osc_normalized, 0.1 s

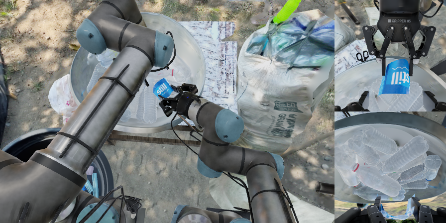R 439 50 753, 55 61 -57, -73 68 1, 53. L 477 87 795, -24 -30 -92, -76 65 -2, 88. Camera 71 -15 1498, 37 7 -93, 10 -99 -4

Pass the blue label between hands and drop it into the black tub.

[0.000, 0.000, 0.000, 0.000, 0.000, 0.000, 0.68, -0.013, -0.016, -0.047, -0.008, 0.001, 0.003, -1.00]
